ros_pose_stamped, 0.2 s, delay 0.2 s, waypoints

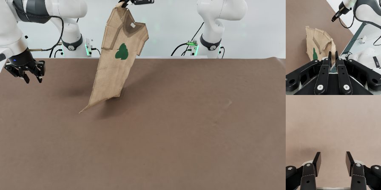R 466 -444 204, 0 0 -100, 4 -100 -1, 46. L 378 -76 482, 3 -68 -73, -67 -56 50, 11. Camera 1050 -41 877, -60 3 -80, 3 100 2
right_pose: {position: {x: 0.4663, y: -0.4442, z: 0.2037}, orientation: {x: -1.000, y: -0.018, z: 0.002, w: 0.002}}
right_gripper: {position: 0.0464}
left_pose: {position: {x: 0.3782, y: -0.0762, z: 0.4818}, orientation: {x: 0.871, y: -0.326, z: 0.144, w: 0.339}}
left_gripper: {position: 0.0114}

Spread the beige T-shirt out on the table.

right_pose: {position: {x: 0.4663, y: -0.4442, z: 0.2038}, orientation: {x: -1.000, y: -0.020, z: 0.005, w: 0.001}}
right_gripper: {position: 0.0460}
left_pose: {position: {x: 0.4048, y: -0.0275, z: 0.4528}, orientation: {x: 0.869, y: -0.323, z: 0.143, w: 0.346}}
left_gripper: {position: 0.0000}
